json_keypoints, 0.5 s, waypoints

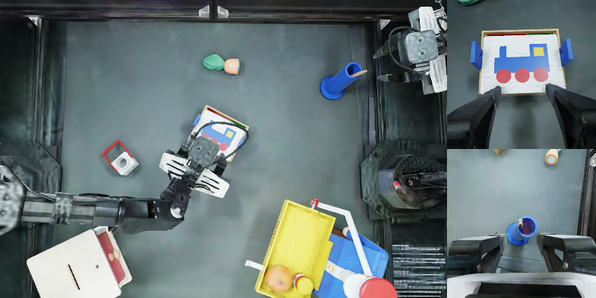R 233 -342 196, 2 51 -86, 97 21 15, 36. L 74 10 65, 63 -33 -71, -45 -89 2, 54. Camera -7 3 835, 11 -4 -99, -1 -100 4
{"right": {"points": [230.1, -403.7, 299.3, 205.4, -348.2, 192.1, 259.6, -336.5, 200.3]}, "left": {"points": [-1.2, 49.2, 150.1, 57.4, -23.3, 66.0, 90.6, 42.3, 64.7]}}

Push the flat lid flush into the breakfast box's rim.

{"right": {"points": [230.1, -403.8, 299.2, 205.7, -348.0, 192.1, 259.1, -336.7, 200.1]}, "left": {"points": [-8.8, 53.9, 169.5, 49.9, -17.8, 84.6, 83.3, 48.6, 84.2]}}
